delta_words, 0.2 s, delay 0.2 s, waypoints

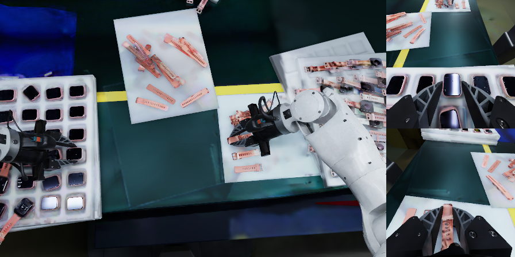R 176 821 222, -63 77 -12, -21 -1 98, 17. L -276 787 164, 57 82 6, 10 0 -99, 36. Camera 851, 6 95 29, 100 -6 0

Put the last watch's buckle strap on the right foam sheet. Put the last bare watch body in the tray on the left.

R right 6 down 4 near 3 tipaway 0 close 17 L down 2 tipaway 0 close 36
